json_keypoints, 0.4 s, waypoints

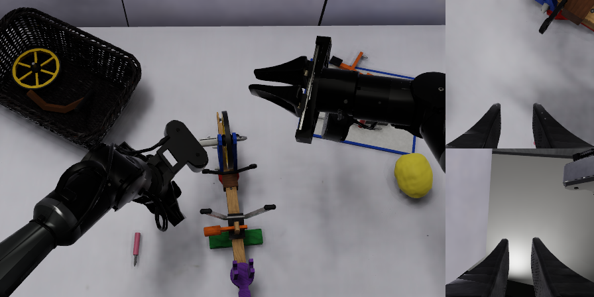R 402 -35 300, 25 94 -22, -97 23 -11, 17. L 326 116 110, 32 -8 -94, -75 -63 -20, 25. Camera 28 14 931, 40 0 -92, 1 -100 0
{"right": {"points": [371.8, -148.2, 326.3, 419.6, -39.3, 302.1, 384.1, -30.8, 297.9]}, "left": {"points": [287.8, 125.8, 223.7, 308.9, 101.5, 105.9, 342.9, 129.9, 114.8]}}

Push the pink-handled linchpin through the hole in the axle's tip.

{"right": {"points": [365.3, -154.0, 333.6, 416.7, -46.5, 310.9, 382.9, -36.6, 309.0]}, "left": {"points": [268.6, 143.2, 204.6, 278.7, 117.7, 85.6, 302.1, 156.8, 87.9]}}
